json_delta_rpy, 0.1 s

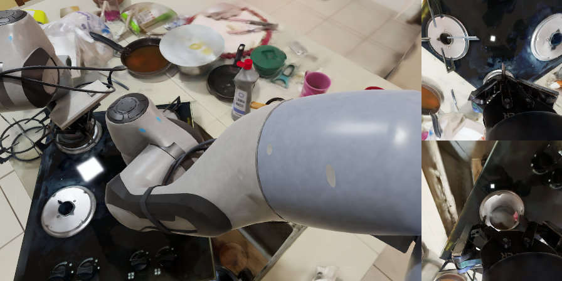R 421 141 81, 0 -1 -100, -71 71 -1, 88. L 572 375 133, 0 0 -100, -83 56 0, 4. Camera 148 2 748, 55 2 -84, 4 -100 0

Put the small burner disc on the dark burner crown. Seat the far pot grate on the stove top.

{"right": {"position": {"x": -0.5, "y": -0.6, "z": 10.7}}, "left": {"position": {"x": -0.2, "y": 0.1, "z": -3.3}, "grip": 0.00}}
